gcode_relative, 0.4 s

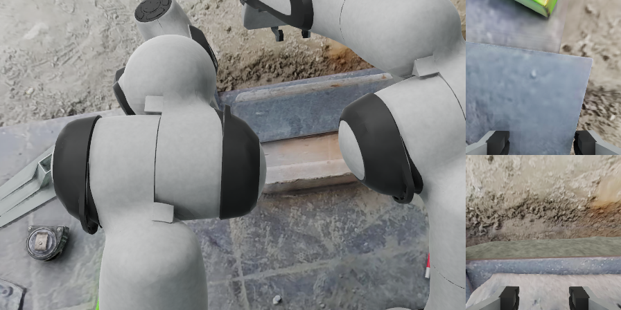R 622 -114 124, -34 1 -94, -3 -100 0, 40. L 577 76 19, -15 -24 -96, 97 16 -19, 50. Camera 105 96 1059, 29 -5 -96, -17 -99 0

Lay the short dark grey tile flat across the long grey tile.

T1 G91 G1 X0.0 Y0.0 Z0.0 A0.0 B0.0 C0.0 S39.6
T2 G91 G1 X0.0 Y0.3 Z0.4 A0.0 B0.0 C0.0 S50.9
